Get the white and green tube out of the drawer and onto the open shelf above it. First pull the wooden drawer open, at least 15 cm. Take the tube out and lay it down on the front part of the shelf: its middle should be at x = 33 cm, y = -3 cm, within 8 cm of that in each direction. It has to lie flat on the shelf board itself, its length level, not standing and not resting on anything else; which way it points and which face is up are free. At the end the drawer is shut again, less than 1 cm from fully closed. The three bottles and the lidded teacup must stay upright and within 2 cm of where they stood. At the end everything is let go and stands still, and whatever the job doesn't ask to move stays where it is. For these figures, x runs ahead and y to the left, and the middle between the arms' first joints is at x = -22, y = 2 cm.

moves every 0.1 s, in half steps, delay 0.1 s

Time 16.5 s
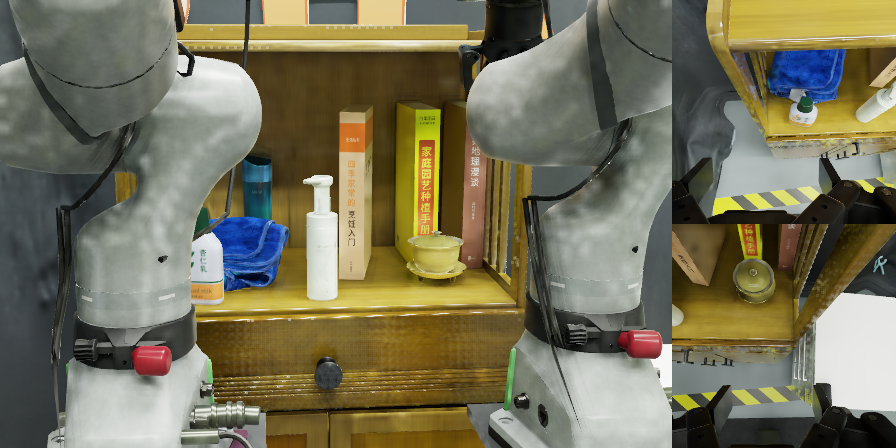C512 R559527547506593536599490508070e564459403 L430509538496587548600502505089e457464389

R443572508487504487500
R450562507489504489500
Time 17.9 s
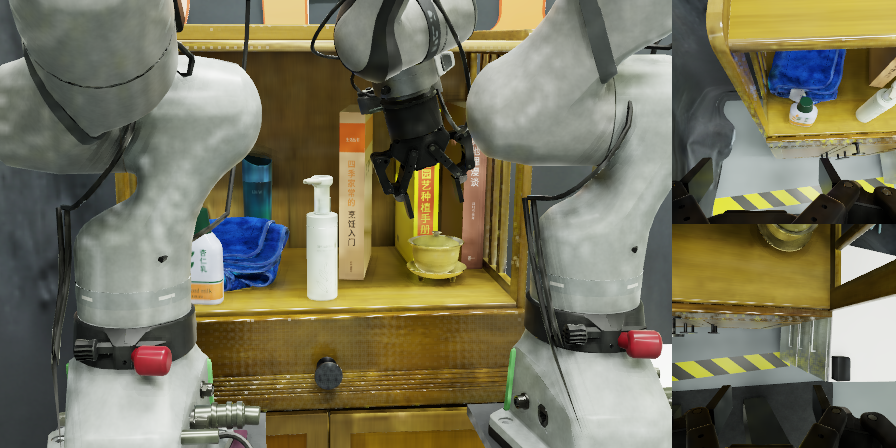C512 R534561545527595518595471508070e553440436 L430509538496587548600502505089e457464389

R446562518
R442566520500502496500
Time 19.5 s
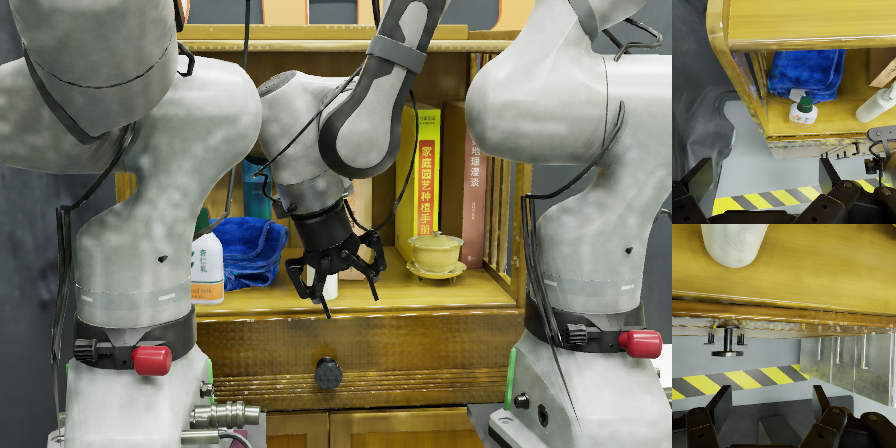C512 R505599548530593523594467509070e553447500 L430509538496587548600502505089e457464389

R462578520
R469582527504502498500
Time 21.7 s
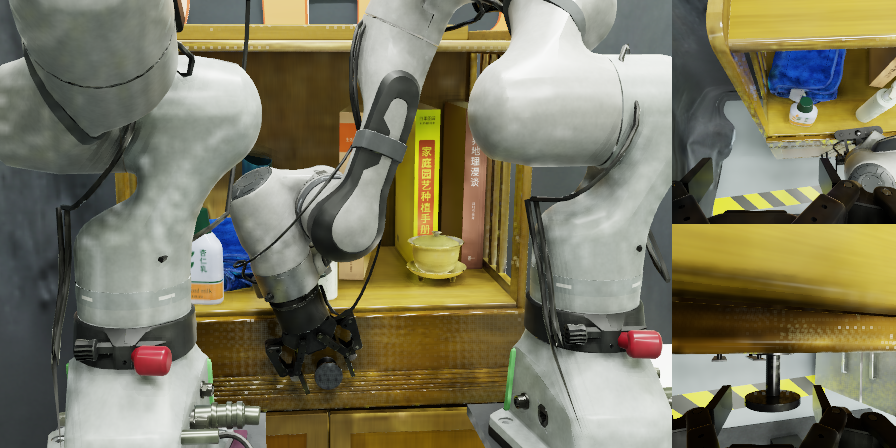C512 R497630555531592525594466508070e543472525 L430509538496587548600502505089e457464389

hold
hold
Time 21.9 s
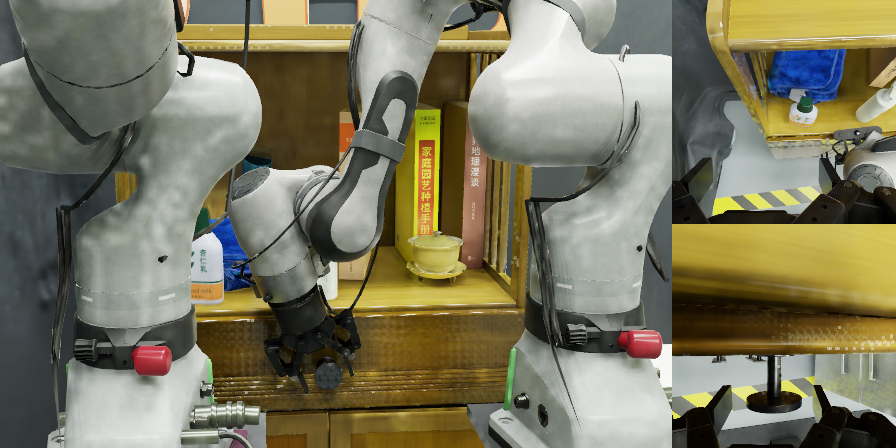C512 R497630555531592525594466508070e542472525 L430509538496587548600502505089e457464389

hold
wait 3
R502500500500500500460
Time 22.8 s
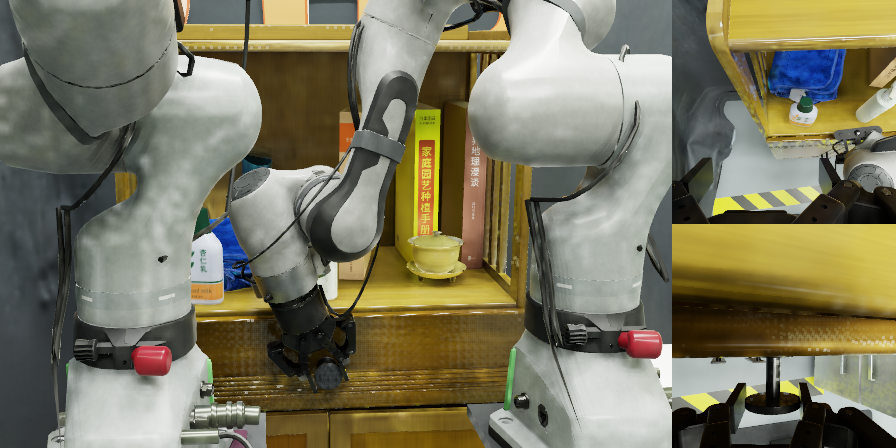C512 R498630555532591525593465508046e542472525 L430509538496587548600502505089e457464389

R498500498500500502460
R501500470500500502460
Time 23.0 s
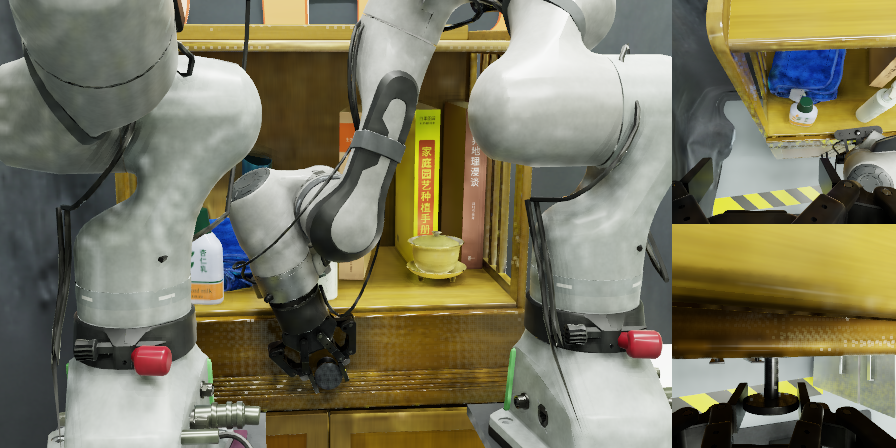C512 R498630555532591525593465508045e542472525 L430509538496587548600502505089e457464389

R504500439500500502460
R505500411
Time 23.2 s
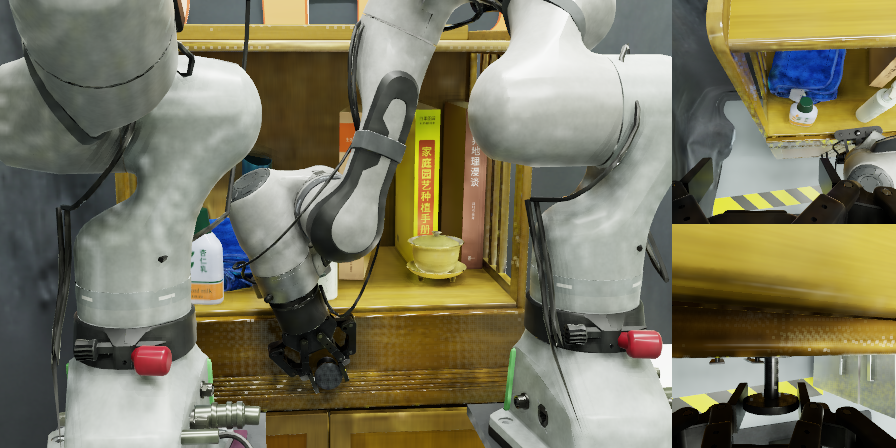C512 R498630555532591526593465508045e542472525 L430509538496587548600502505089e457464389

R508500383
R509500374
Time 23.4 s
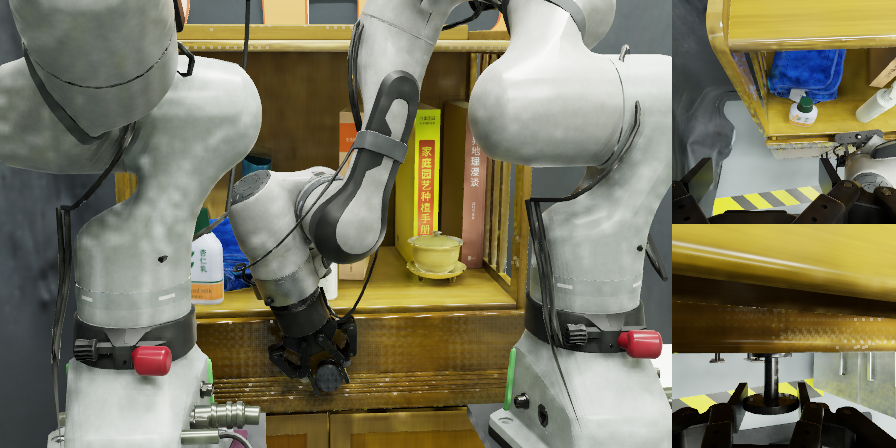C512 R498630552532591527593465508045e542471524 L430509538496587548600502505089e457464389

R511500368
R510500366494500503490
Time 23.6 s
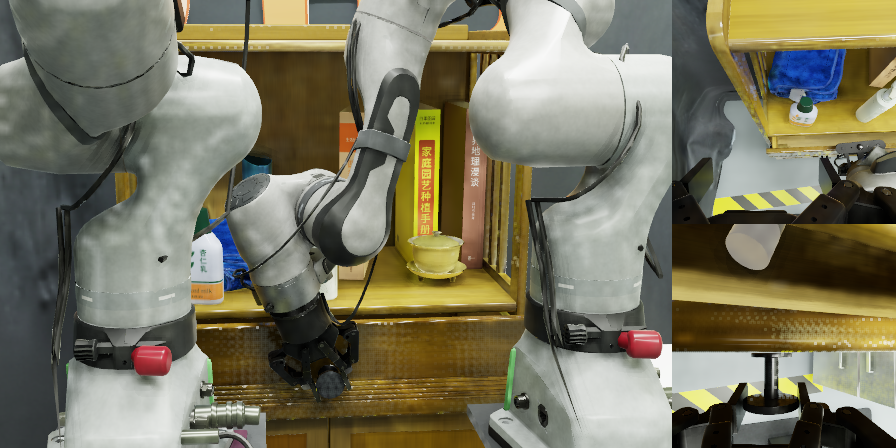C512 R499630543532591528593465507045e540470522 L430509538496587548600502505089e457464389

R510500378494500503490
R510500378494500503490
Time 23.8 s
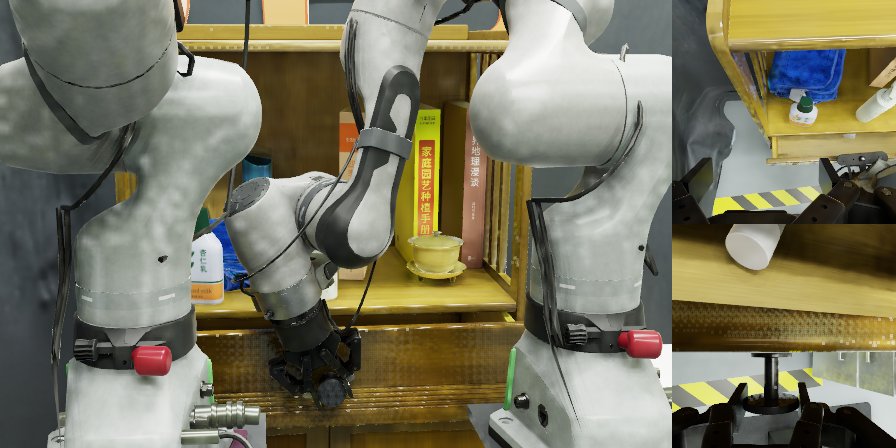C512 R499630538532591528593465507045e539469521 L430509538496587548600502505089e457464389

R510500376494500503490
R508500385494500503490
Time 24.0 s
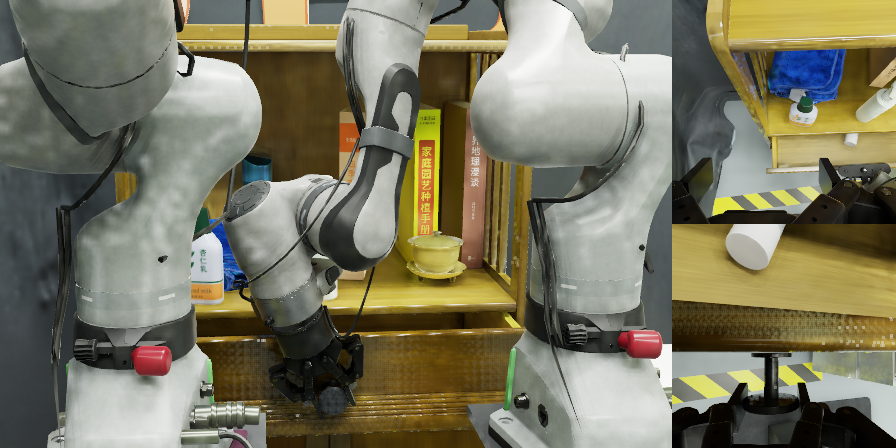C512 R500630531532591528593465507045e537468519 L430509538496587548600502505089e457464389

R508500381494500503490
R508500383494500503490
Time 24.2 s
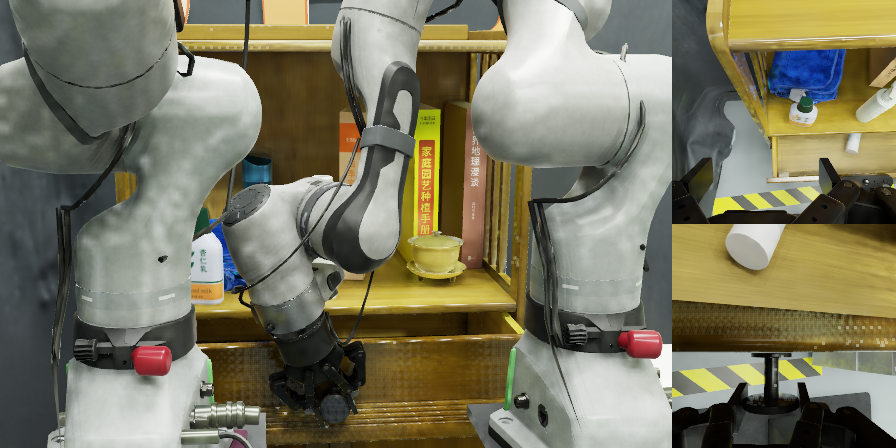C512 R500630525532591528593465507045e535467518 L430509538496587548600502505089e457464389

R509500389494500503490
R507500411494500503490
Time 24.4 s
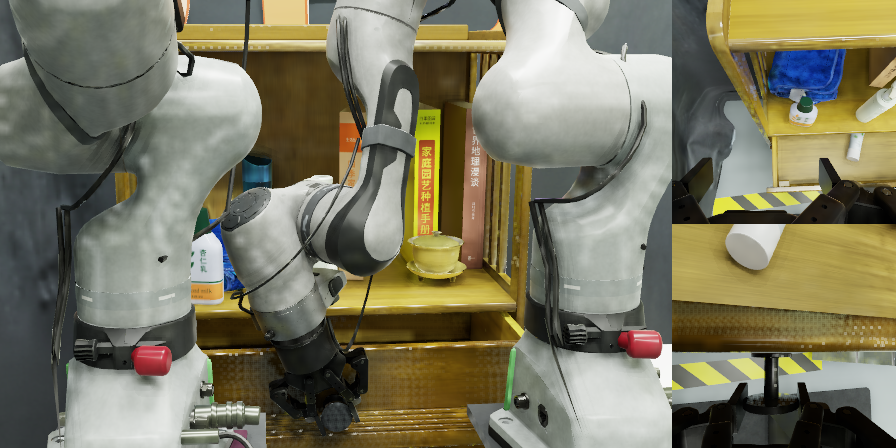C512 R501630518532591527593465507045e534466516 L430509538496587548600502505089e457464389

R506500421
R505498431
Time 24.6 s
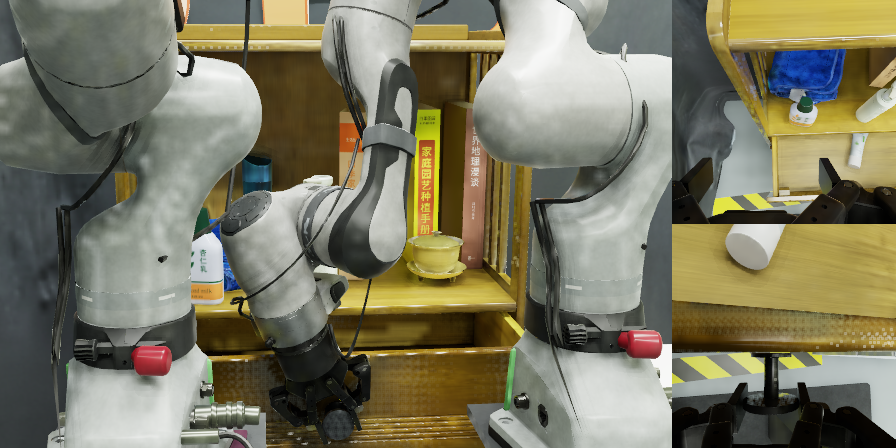C512 R502630512532591527593465507045e532466515 L430509538496587548600502505089e457464389

R504498437
R504498441
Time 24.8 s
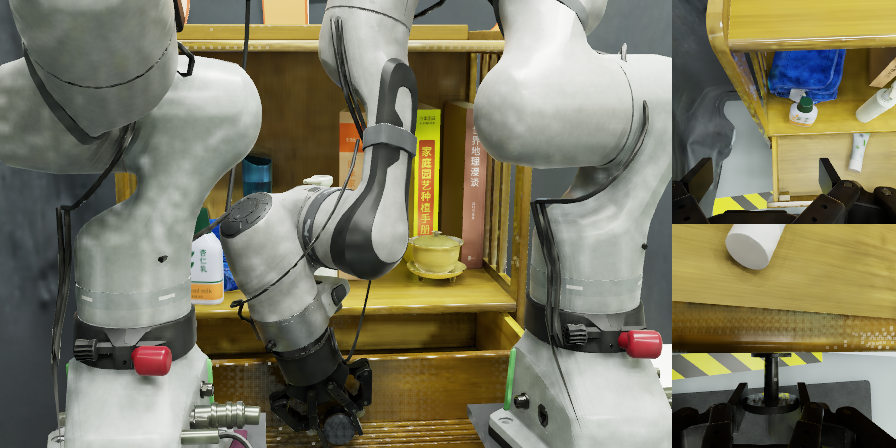C512 R502630509532591527593465507045e531466515 L430509538496587548600502505089e457464389

R502498445
R503498447
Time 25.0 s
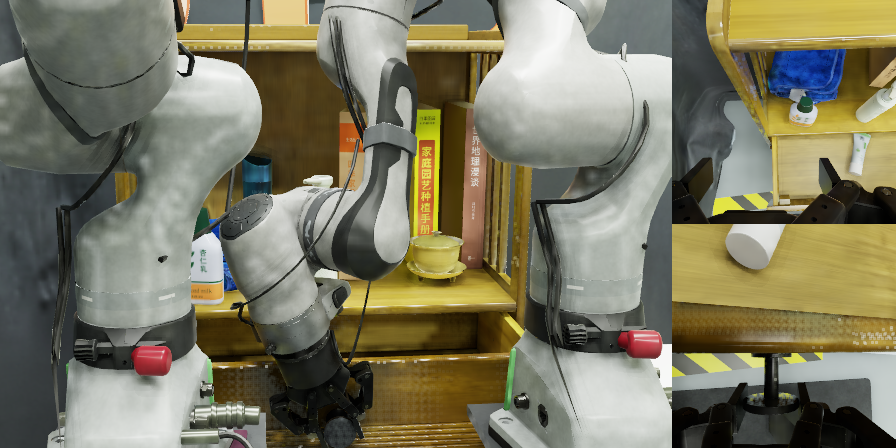C512 R502630507532591527593465508045e531466514 L430509538496587548600502505089e457464389

R503498451
R503498451
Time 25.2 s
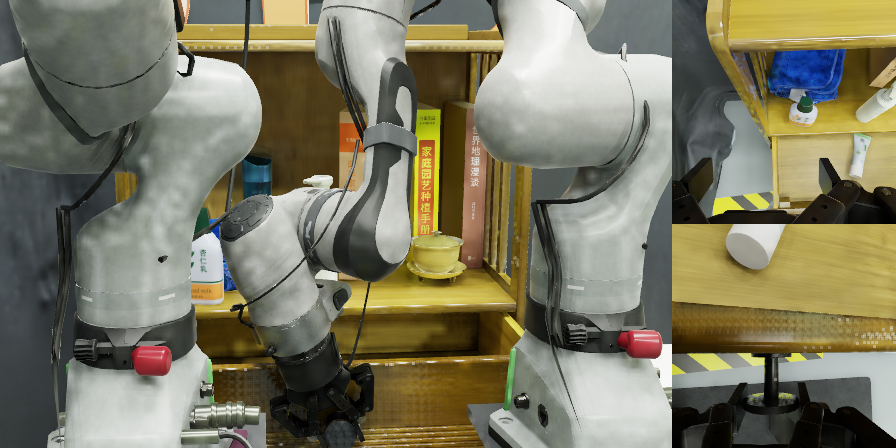C512 R502630505532591527593465508045e530466514 L430509538496587548600502505089e457464389

R503498453
R502498458
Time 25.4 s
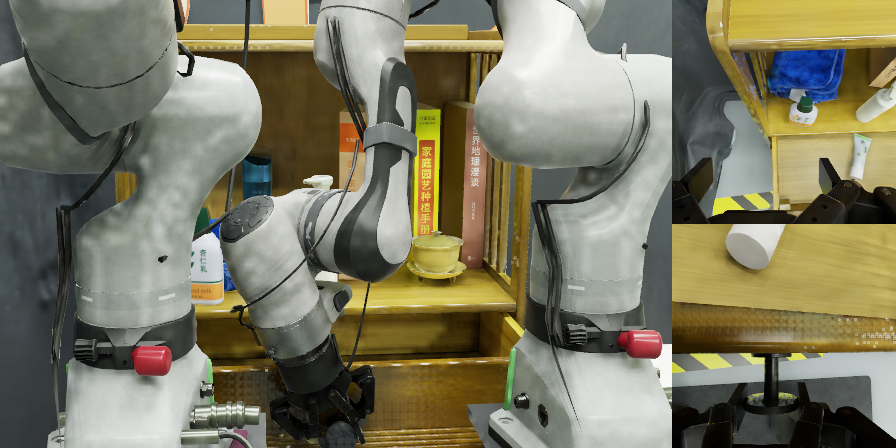C512 R502630504532591527593465508045e530466513 L430509538496587548600502505089e457464389

R502498464
R501498468
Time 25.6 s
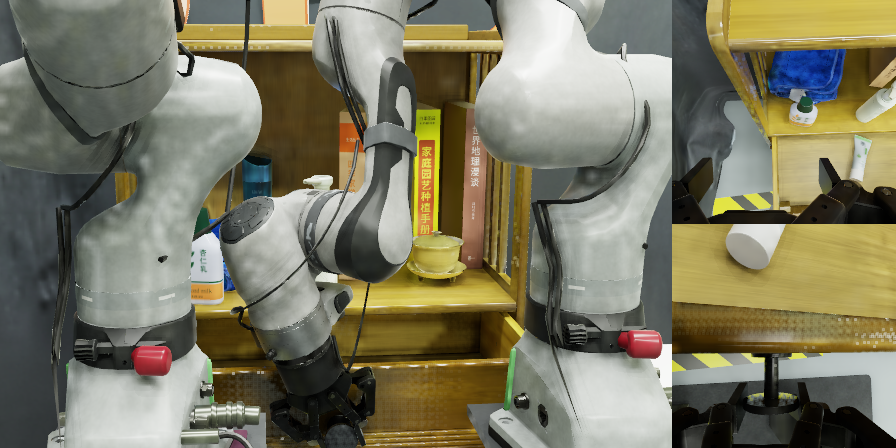C512 R502630502531591527594465508045e529466513 L430509538496587548600502505089e457464389

R501498472
R501498474
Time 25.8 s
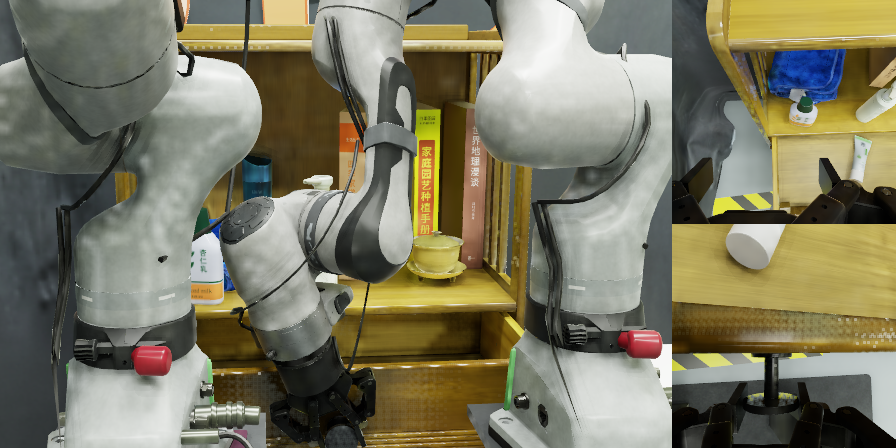C512 R502630502531591527594465508045e529466513 L430509538496587548600502505089e457464389

R501498474
R501498474
R501498474
R501498474
R501496474496500500530
R501492474496500500530
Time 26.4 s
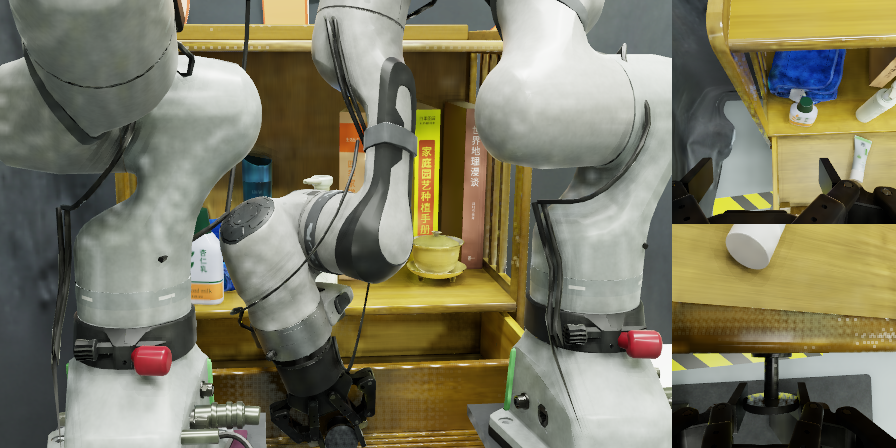C512 R502630502531591527594465508045e529466513 L430509538496587548600502505089e457464389

R499466474494502501530
R496440476492506499522
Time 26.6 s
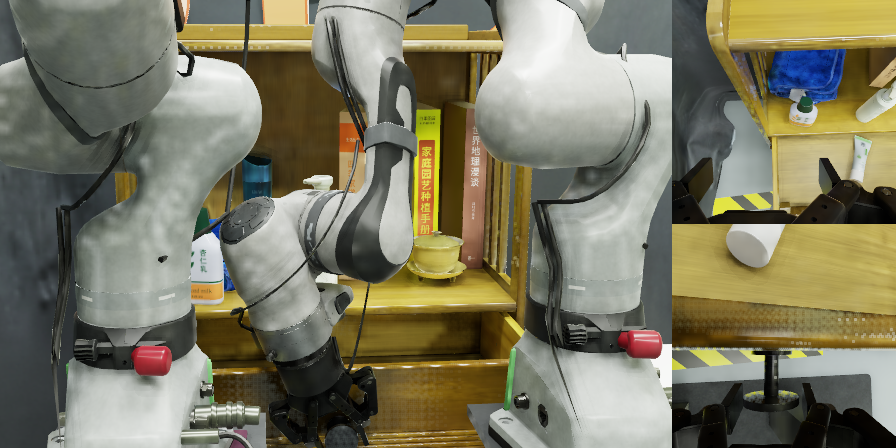C512 R502630501531591527593465508057e529465513 L430509538496587548600502505089e457464389

R494398484490508497513
R496364496490508497500
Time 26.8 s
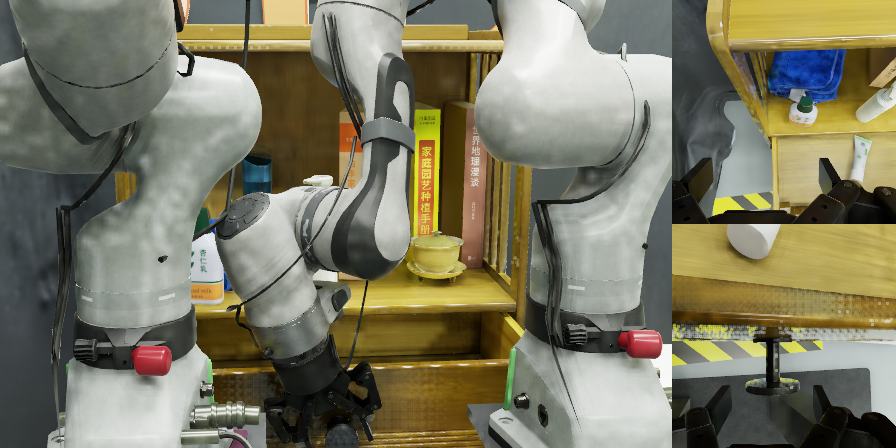C512 R501626498533592523593465506075e531462511 L430509538496587548600502505089e457464389

R498342518492508499500
R502336536496510498500
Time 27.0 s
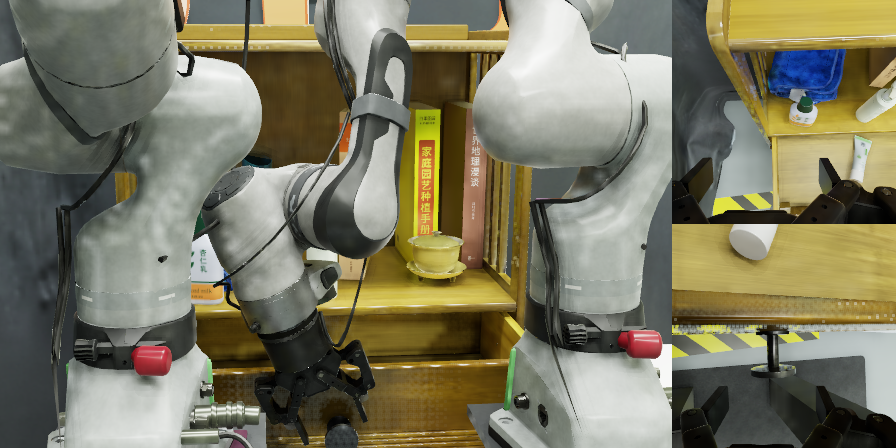C512 R498617497535592517593464504075e536455505 L430509538496587548600502505089e457464389

R506366564502510500500
R509398584506510501500
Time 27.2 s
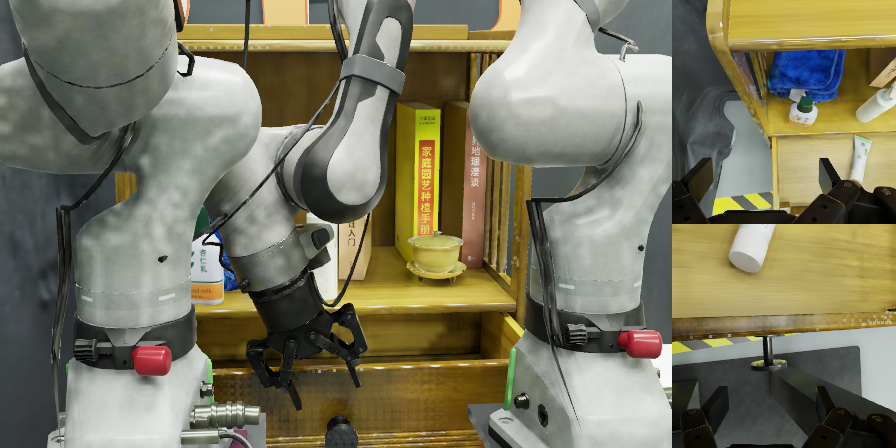C512 R497608499536592514593464501075e540449498 L430509538496587548600502505089e457464389

R511430587508512501500
R507460588506512501500
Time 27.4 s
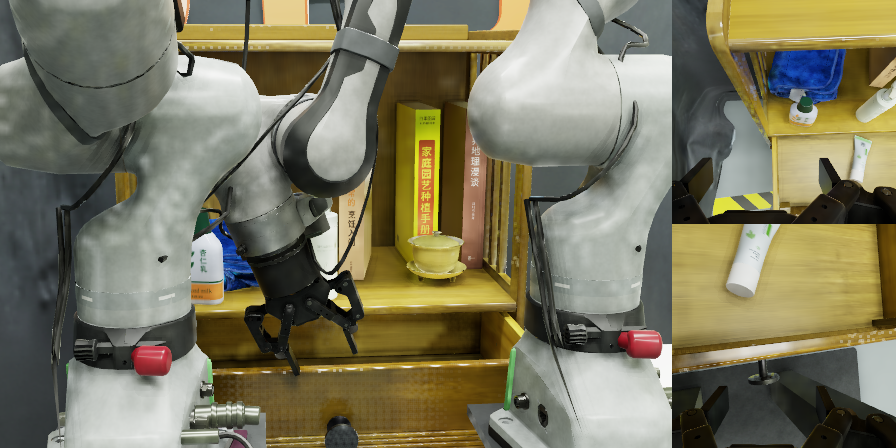C512 R497601505536592516593464497075e543444489 L430509538496587548600502505089e457464389

R499480589504514504500
R491492591502514504500
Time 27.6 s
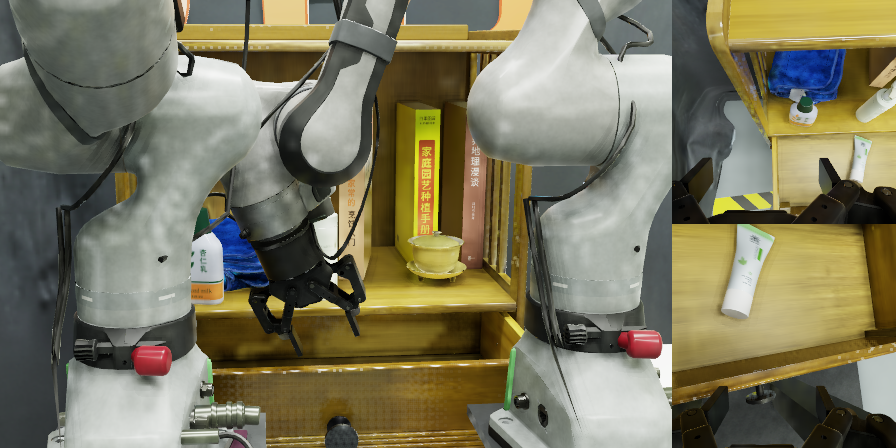C512 R498598512536592517593465493075e544442486 L430509538496587548600502505089e457464389

R488502598502514504500
R486512598500514504500
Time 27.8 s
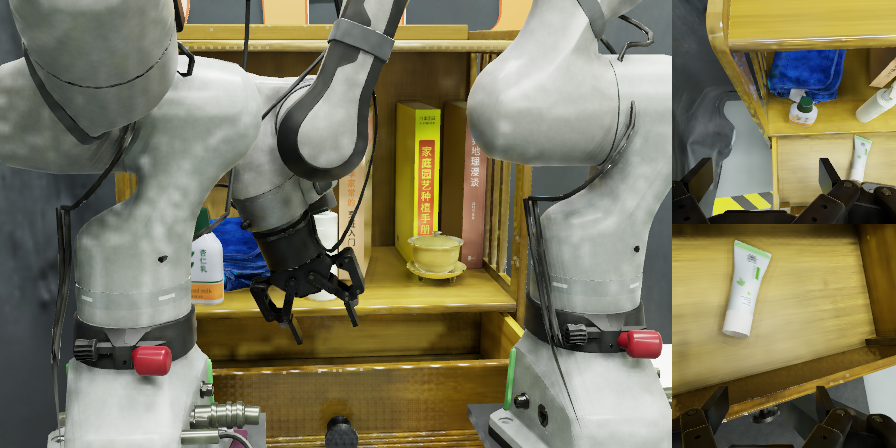C512 R497597519535592518593466488075e545442487 L430509538496587548600502505089e457464389

R483520592500516504500
R482538584500516504500
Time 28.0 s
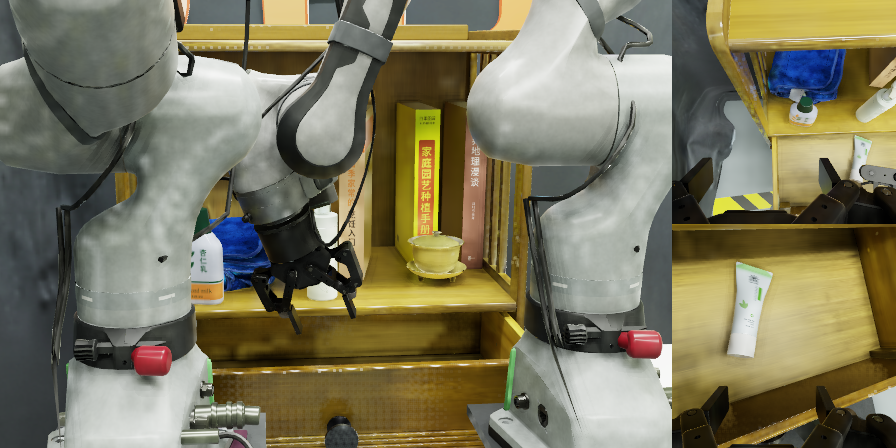C512 R497597527534592518593468485075e546444490 L430509538496587548600502505089e457464389

R482552576501516506500
R483560568501514506500
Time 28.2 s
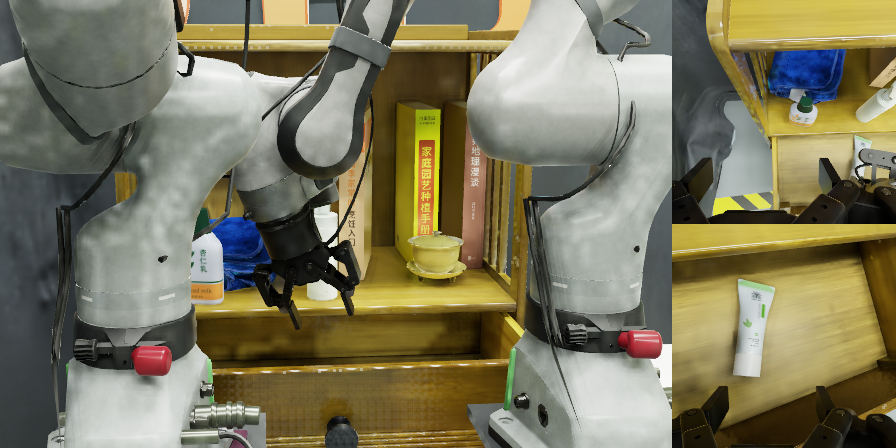C512 R496599535533592518593470480075e546447497 L430509538496587548600502505089e457464389

R483552546498512504500
R481552532498510504500
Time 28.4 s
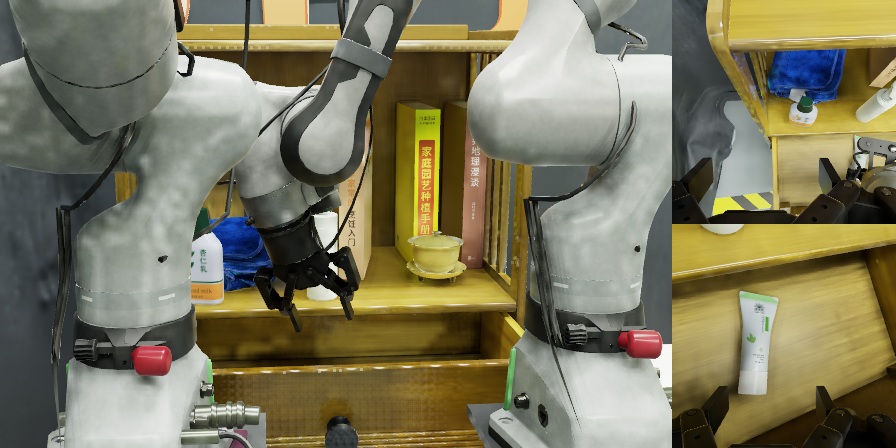C512 R496603540533593517593471476075e546450502 L430509538496587548600502505089e457464389

R480548524499508506500
R482544520501506506500
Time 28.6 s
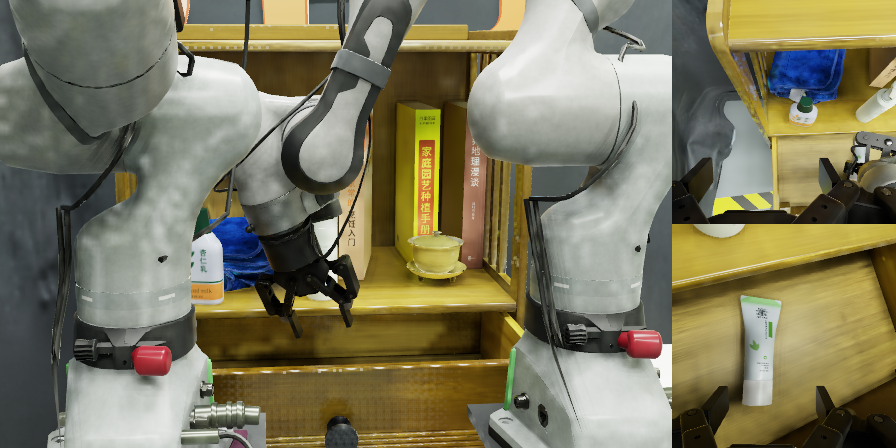C512 R496605542533593517593472475075e545452505 L430509538496587548600502505089e457464389

R484540518499504506500
R486536516499504506500
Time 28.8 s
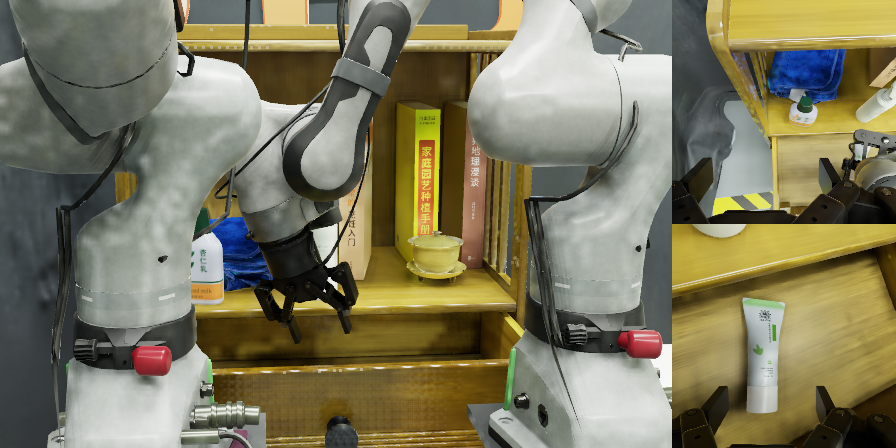C512 R495609543532593517592473473075e545454508 L430509538496587548600502505089e457464389

R485532514499502506500
R485528512
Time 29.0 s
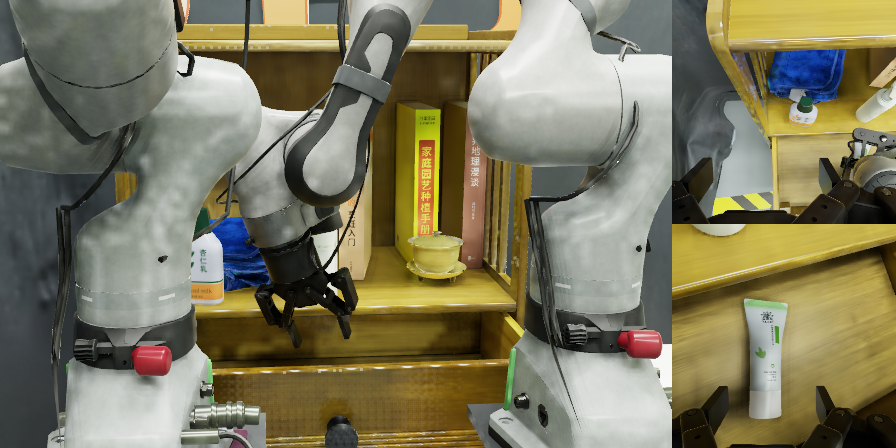C512 R495610544532593516592473472075e544455510 L430509538496587548600502505089e457464389

R487526509500502504500
R487524509
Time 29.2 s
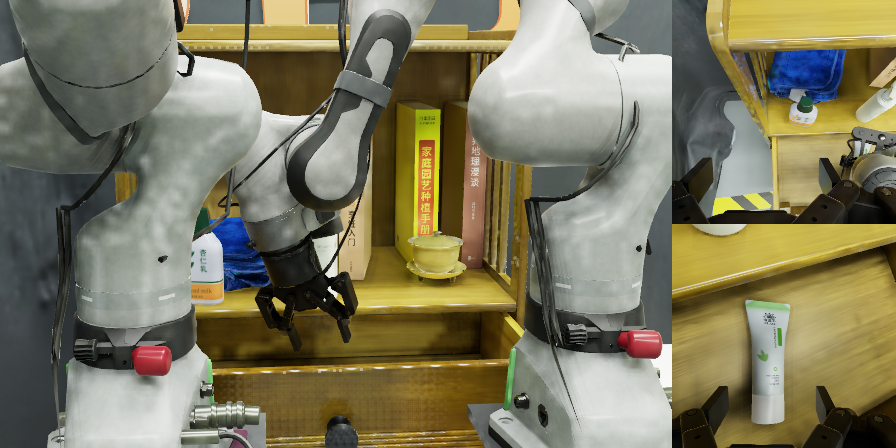C512 R495612545531593516592474472075e544457511 L430509538496587548600502505089e457464389

R487522509500502504500
R486518505
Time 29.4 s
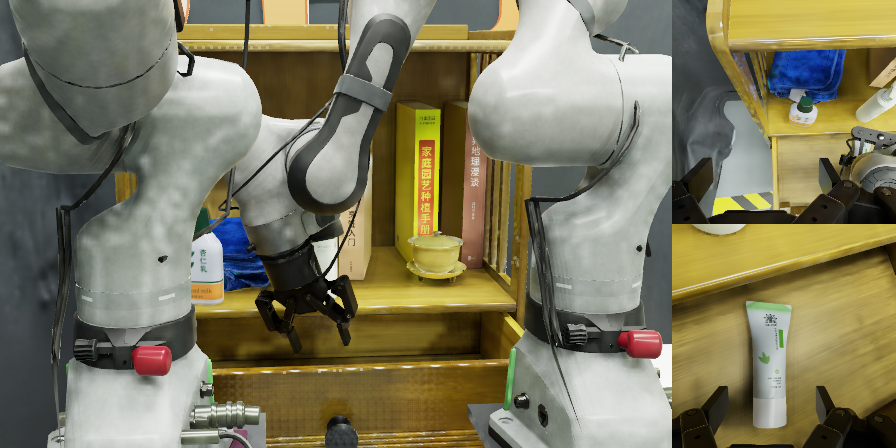C512 R495613546532593517592474472075e544458512 L430509538496587548600502505089e457464389

R488514503
R488510501
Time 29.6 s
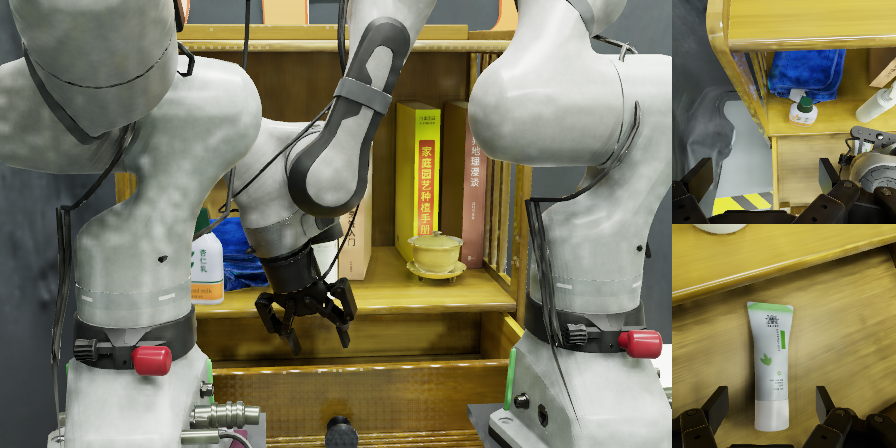C512 R495614546531593517592474471075e543458513 L430509538496587548600502505089e457464389

R488506501
R488506501
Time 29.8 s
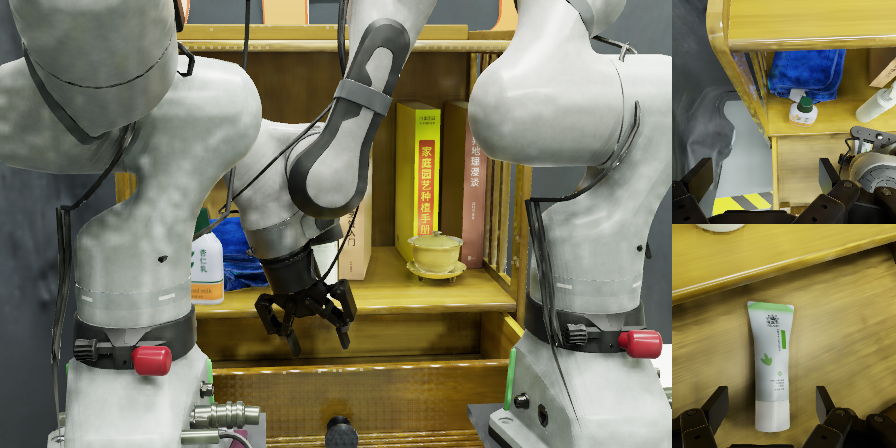C512 R495614546531594517592474471075e543459513 L430509538496587548600502505089e457464389

R492506501
R496504500
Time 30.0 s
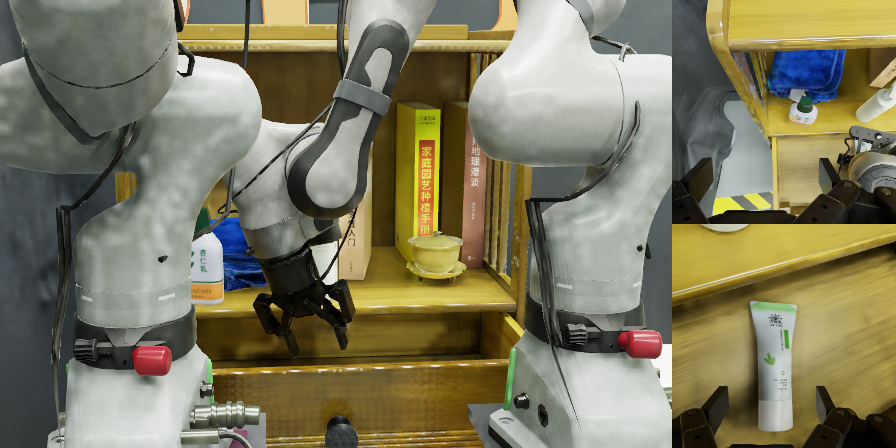C512 R494615546530594517592475471075e543459513 L430509538496587548600502505089e457464389

hold
hold
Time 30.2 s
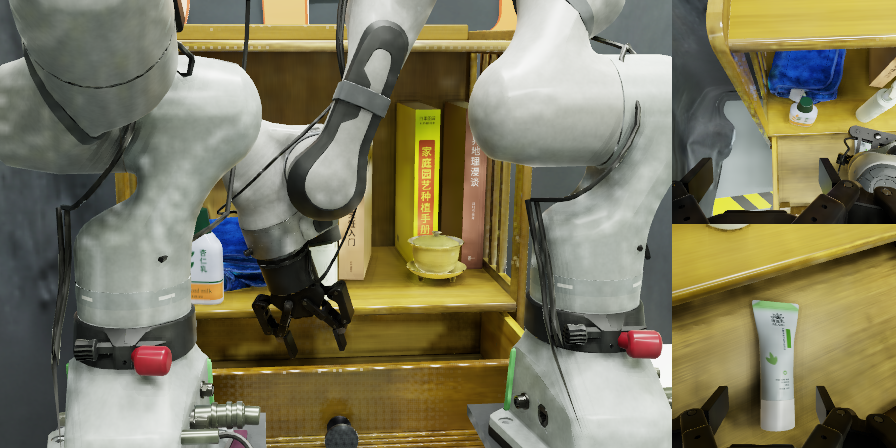C512 R493615546530594516593476471075e543459514 L430509538496587548600502505089e457464389

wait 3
R508522501
R516546502
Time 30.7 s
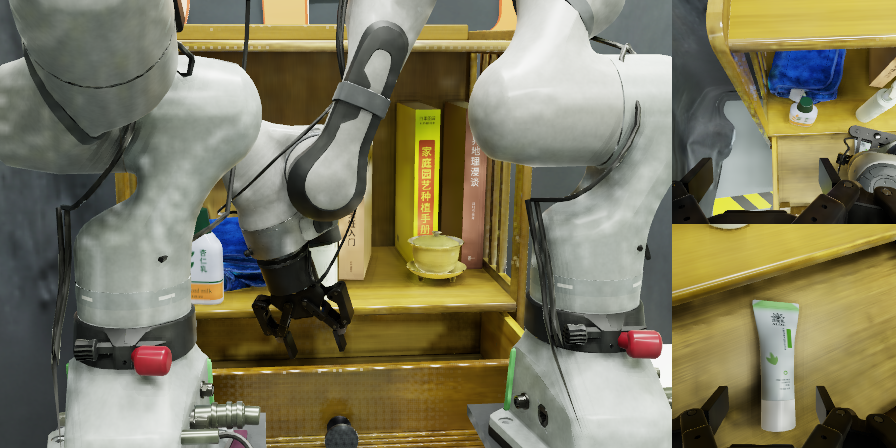C512 R493615546530594516593476471075e543459514 L430509538496587548600502505089e457464389

R523566506
R522574504
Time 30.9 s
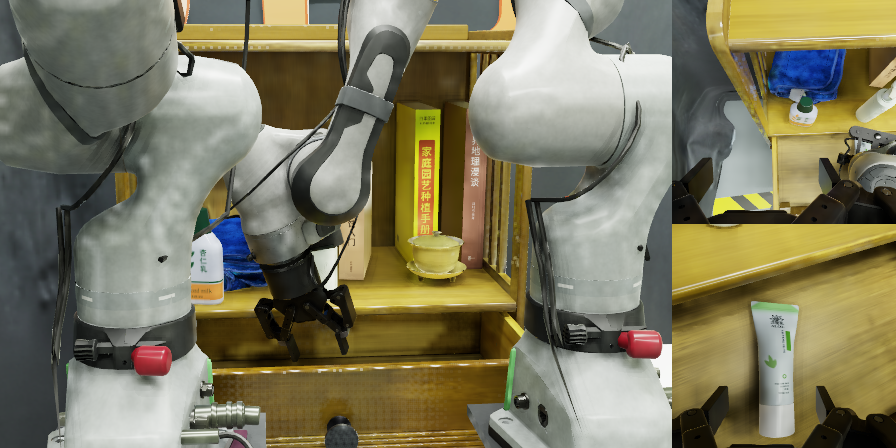C512 R495618547530594517593476471075e542461515 L430509538496587548600502505089e457464389

R517570506
R509552505
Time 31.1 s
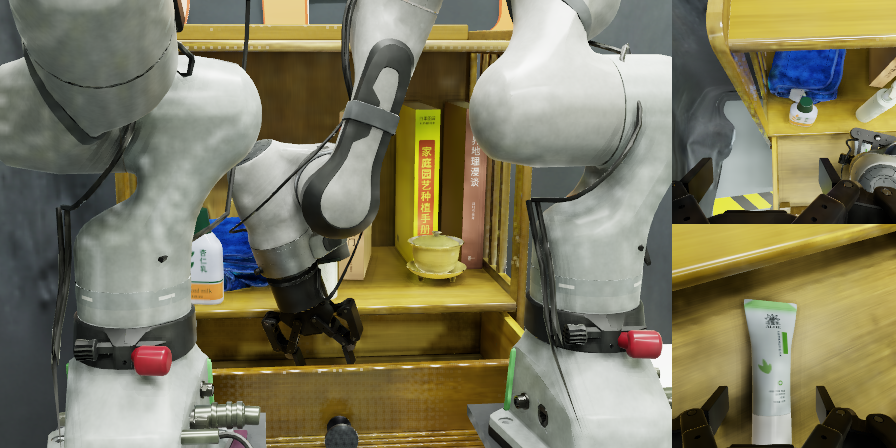C512 R497623547530594517593475471075e541464518 L430509538496587548600502505089e457464389

R505540506
R501532506
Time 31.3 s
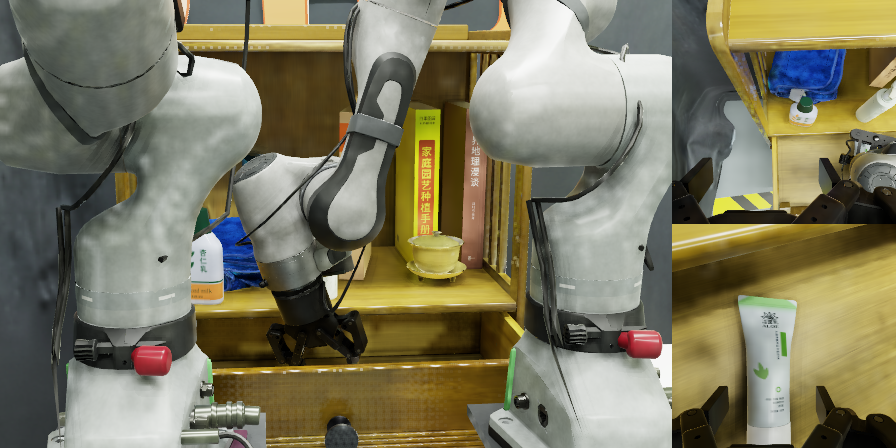C512 R499627547530594516593475471075e541467520 L430509538496587548600502505089e457464389

R501526506
R501524506
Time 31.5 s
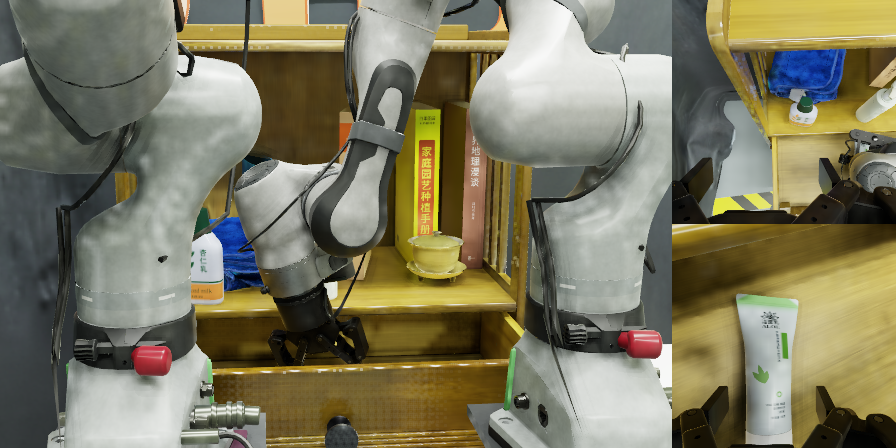C512 R499630548530594516593475471075e540468521 L430509538496587548600502505089e457464389

R503522506
R503522506
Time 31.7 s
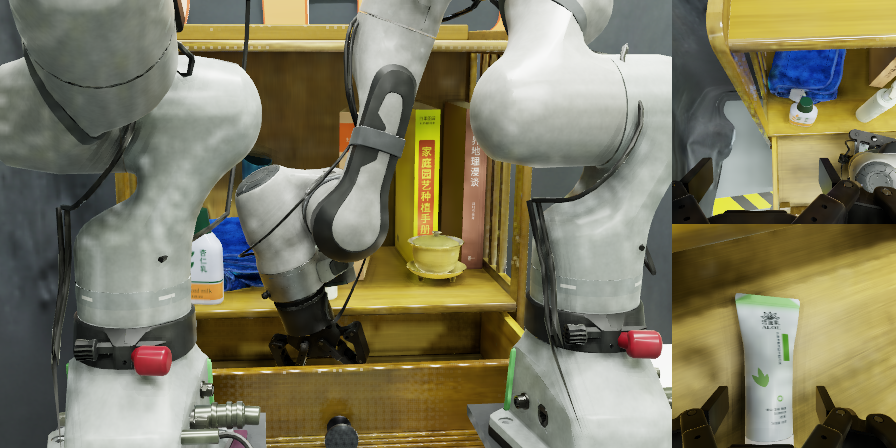C512 R499631548530594516593475471075e540470522 L430509538496587548600502505089e457464389

R502520504
R502520504
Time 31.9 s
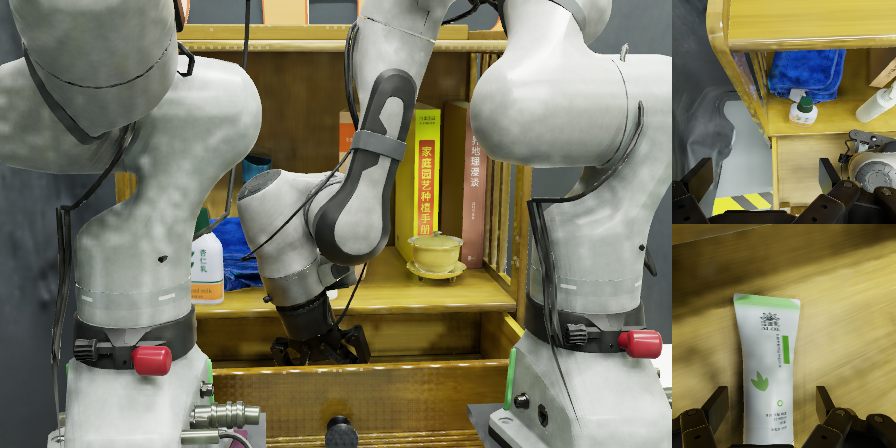C512 R500633548530594516593475471075e539471523 L430509538496587548600502505089e457464389

R500514502
R498508502
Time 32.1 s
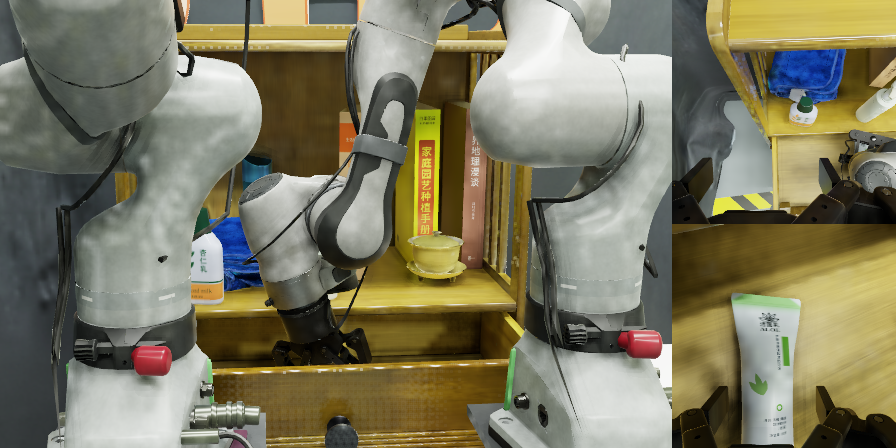C512 R500634549530594516593475471075e539472523 L430509538496587548600502505089e457464389

R496504500
R496500500
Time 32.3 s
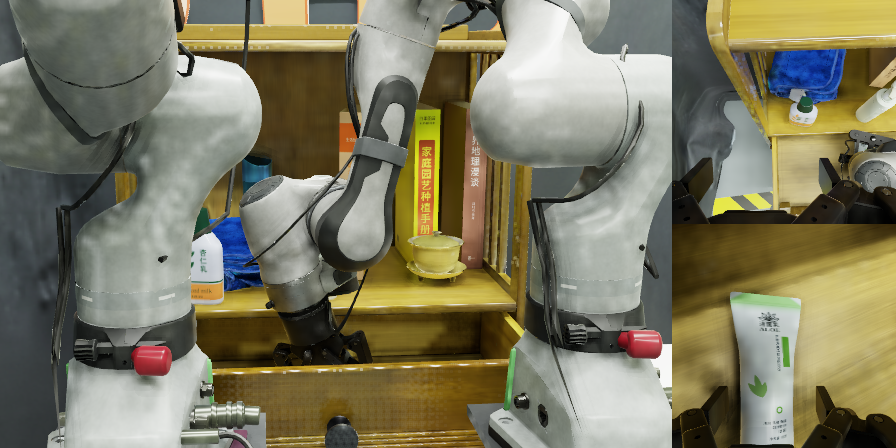C512 R500635549530594516592475471075e539472524 L430509538496587548600502505089e457464389

hold
hold
hold
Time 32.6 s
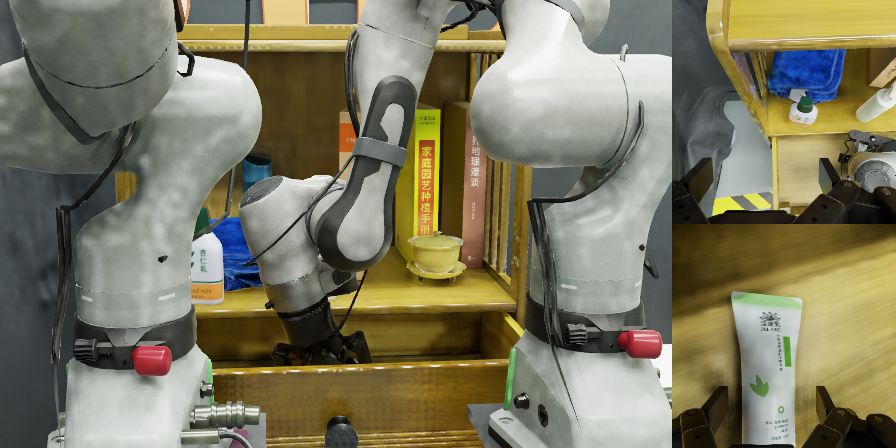C512 R500635549530594516593475471075e539472524 L430509538496587548600502505089e457464389

hold
hold
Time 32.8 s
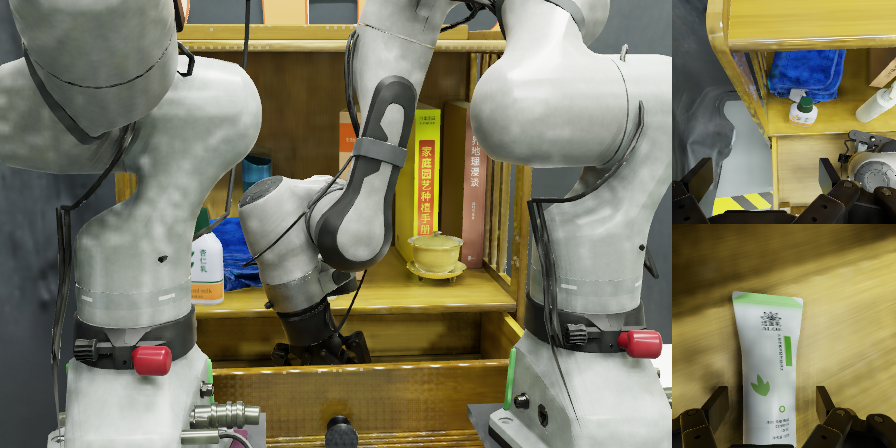C512 R500635549530594516593475471075e539472524 L430509538496587548600502505089e457464389

hold
R500500502500500500460
